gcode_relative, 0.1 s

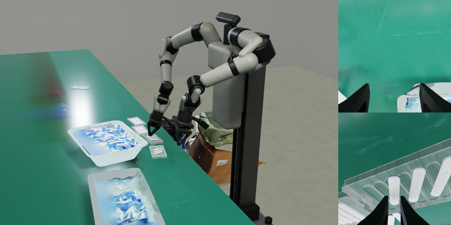R 352 -123 24, 31 -13 -94, 36 93 -1, 11. L 357 294 160, 26 -1 -97, 7 100 1, 47. Camera 885 1717 839, -31 -89 -34, -95 33 0

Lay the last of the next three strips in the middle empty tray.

T1 G91 G1 X0.0 Y0.0 Z0.0 A0.0 B0.0 C0.0 S21.7
T2 G91 G1 X0.0 Y0.0 Z0.0 A0.0 B0.0 C0.0 S47.8
